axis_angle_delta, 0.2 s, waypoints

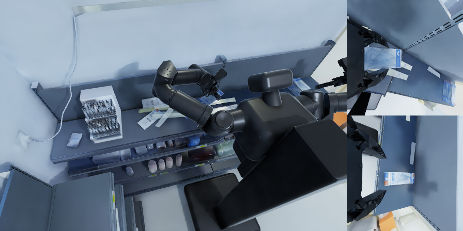R 268 -681 176, 53 3 -85, 7 -100 0, 103. L 404 34 130, 33 -44 -83, -89 -44 -11, 76. Camera -367 512 1027, 59 -14 -80, -23 -97 0

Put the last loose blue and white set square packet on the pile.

right position: 0.0 0.0 0.0; rotation: -0.60 0.66 -0.46 0.1
left position: -3.6 -8.0 0.4; rotation: -0.05 0.21 -0.98 14.3; gripper: 6.2
